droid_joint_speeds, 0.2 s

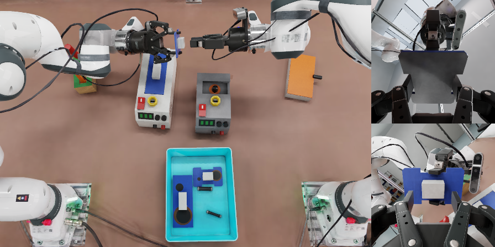R joints 5 19 30 -117 106 123 -94, 485 10 332, 0 100 -9, 71 -7 -70, 60. L joints 0 38 -21 -107 -95 85 12, 488 59 327, -27 -90 34, 71 5 70, 58. Camera -38 27 1054, 32 1 -95, -1 -100 -1

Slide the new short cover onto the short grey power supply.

[0.04, 0.06, 0.04, 0.08, 0.01, 0.07, 0.00, 0.30, 0.01, -0.02, 0.00, -0.03, -0.01, 0.01, 0.01, 0.80]
